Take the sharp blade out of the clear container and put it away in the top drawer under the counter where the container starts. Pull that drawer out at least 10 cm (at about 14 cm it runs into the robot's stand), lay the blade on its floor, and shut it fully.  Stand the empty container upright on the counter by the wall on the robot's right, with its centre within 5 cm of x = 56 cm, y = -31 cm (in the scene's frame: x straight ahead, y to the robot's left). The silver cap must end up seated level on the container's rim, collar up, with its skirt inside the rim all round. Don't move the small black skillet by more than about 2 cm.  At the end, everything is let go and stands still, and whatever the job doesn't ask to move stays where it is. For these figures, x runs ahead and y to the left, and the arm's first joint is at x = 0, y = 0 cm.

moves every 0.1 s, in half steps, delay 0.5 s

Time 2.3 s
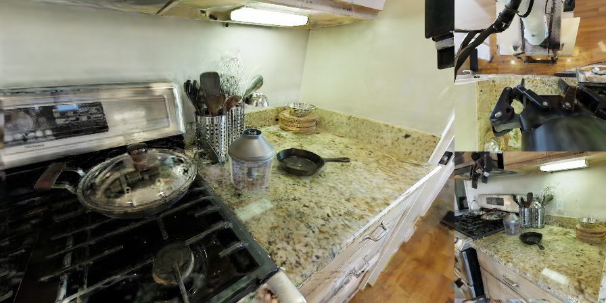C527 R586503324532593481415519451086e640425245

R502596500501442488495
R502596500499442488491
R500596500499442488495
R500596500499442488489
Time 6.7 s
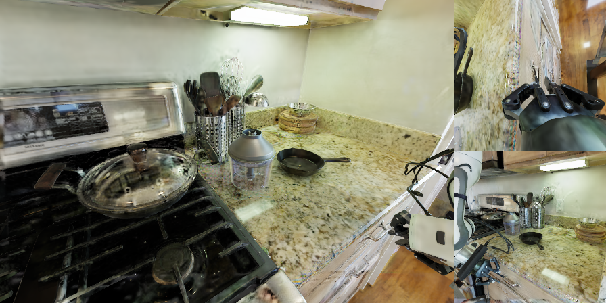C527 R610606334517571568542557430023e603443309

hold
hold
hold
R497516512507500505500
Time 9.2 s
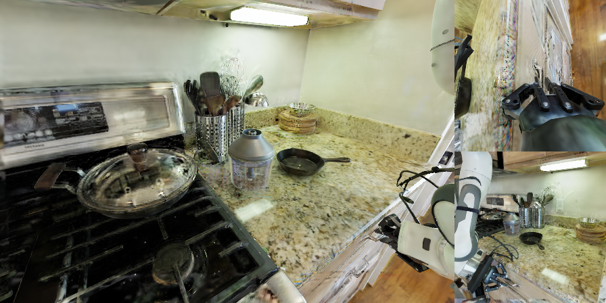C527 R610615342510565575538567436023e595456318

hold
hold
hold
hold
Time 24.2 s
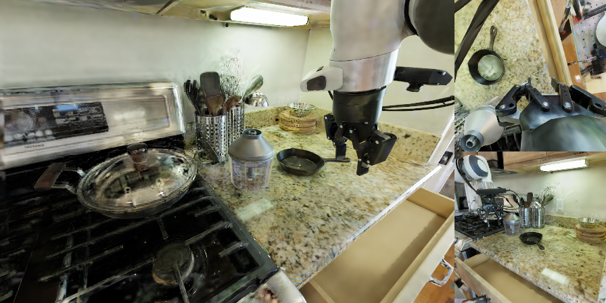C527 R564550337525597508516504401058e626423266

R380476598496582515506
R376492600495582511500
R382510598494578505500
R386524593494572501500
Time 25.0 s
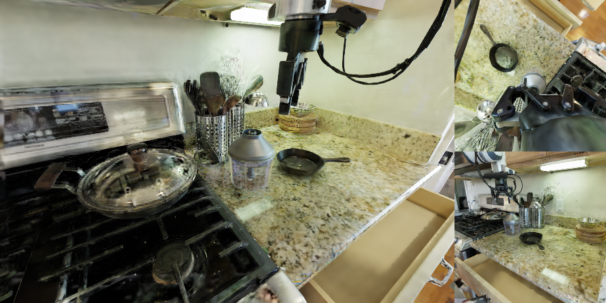C527 R533528358500600502446502416075e618426279

R491518527501512492500
R498516522501510492500
R500516520501508492500
R502518518501508490500
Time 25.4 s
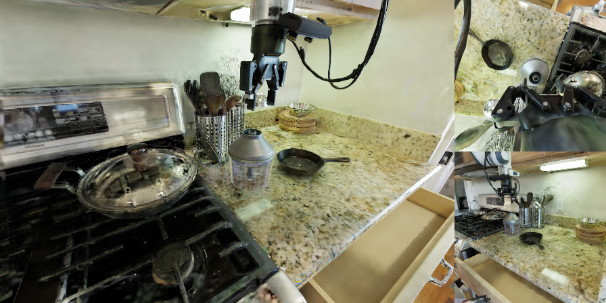C527 R520529366497600500426497433075e610430289

R502518518503506492500
R500514514501502494500
R499508508
R500500504
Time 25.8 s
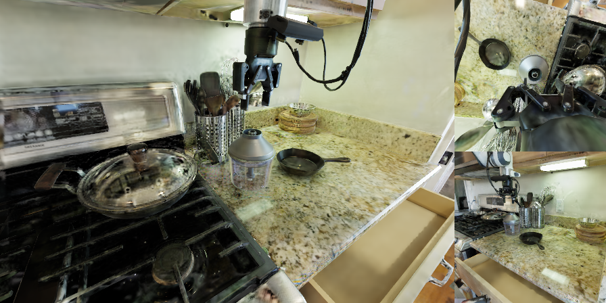C527 R518529368496600499423497436075e608432292

R502496502
R502494498
R502496496
R504498496
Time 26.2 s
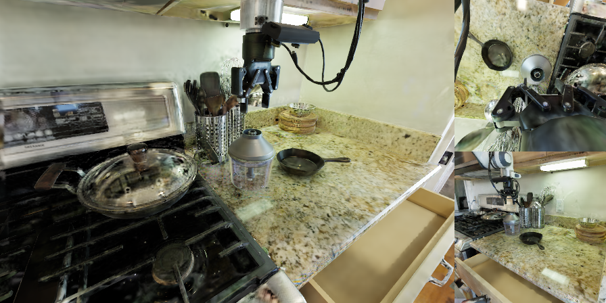C527 R518532370500600499421500438075e606434294

R504498496
R504498498
R504498498
R504498498
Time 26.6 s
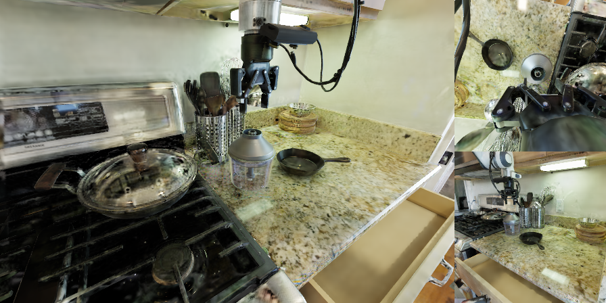C527 R517532371501600499421500439075e605434295

R504498498
R504520500
R504544502
R504562504
R501574508
R495576513
R493570513
R493564513
R493558511
R493542511502502504500
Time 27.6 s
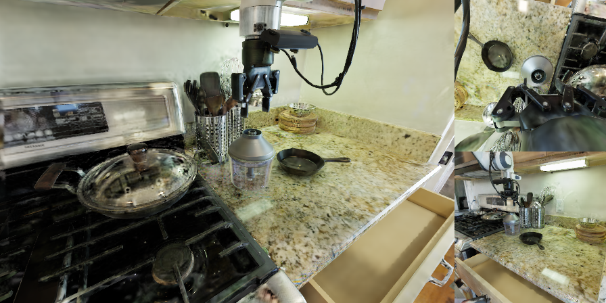C527 R518535370502600499421501438075e605434295

R493528509502502504500
R493516509503502506500
R493512509505502506500
R495510509505502506500
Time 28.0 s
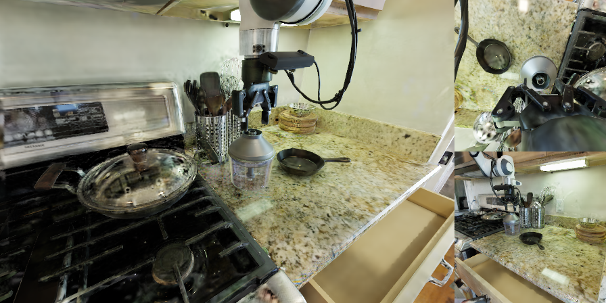C527 R519544370503600498422501438075e603436298

R499510506
R500508504
R500504502
hold
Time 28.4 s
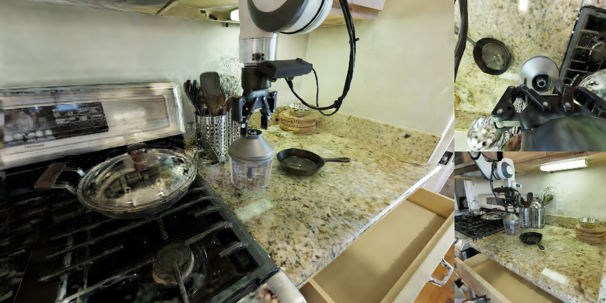C527 R518547370502600498422501438075e602437299

hold
hold
hold
hold
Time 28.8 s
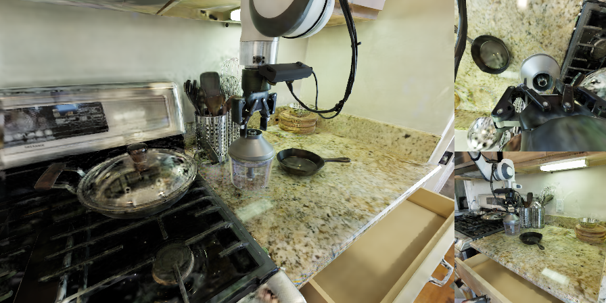C527 R518549371500600500421500438075e603437299

hold
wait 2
R500500500498500498460
R500500500498500498460
R500500500498500498460
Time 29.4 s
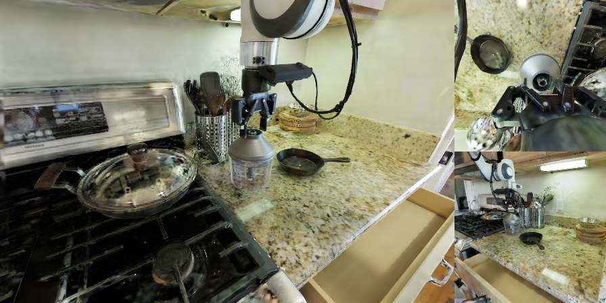C527 R518549371500600500421500438075e603437299

R500500500498500498460
R500500500498500498460
R500500500498500498460
R500500500498500498460
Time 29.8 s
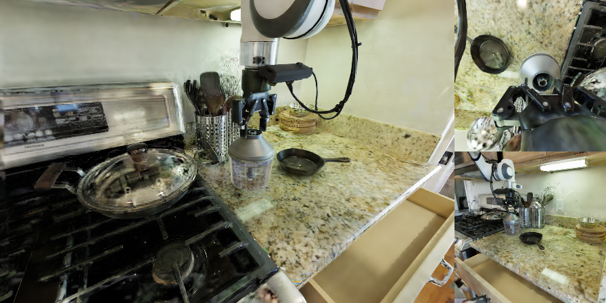C527 R518549371500600500421500438072e603437299

hold
hold
hold
hold
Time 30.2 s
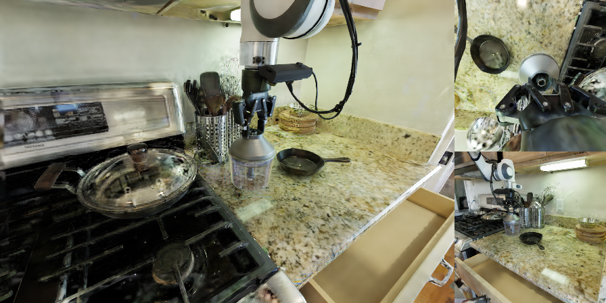C527 R518549371500600500421500438056e603437299

R500478500
R500456500
R506434497
R509418493502502504490
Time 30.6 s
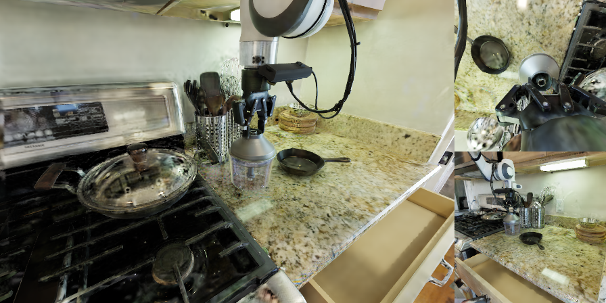C527 R518548371501600500421500438056e602437299

R534424478502504504490
R556436462502506504490
R594456437502512504490
R625474414500516504490
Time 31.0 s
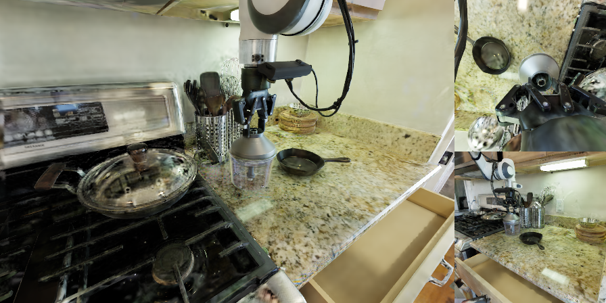C527 R518547371502600499421501439056e603437299

R654482396500518504490
R667484389503520508490
R659494394505520509490
R648502401507518509490
